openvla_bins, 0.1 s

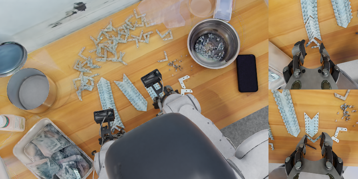R 104 24 1255, -18 -17 97, 86 -51 7, 46. L -72 157 1231, -5 -24 97, 98 -18 0, 47. Camera 1285, 0 -16 -99

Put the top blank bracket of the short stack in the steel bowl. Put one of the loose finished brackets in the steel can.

134 121 128 136 128 127 75 119 122 124 131 133 118 76
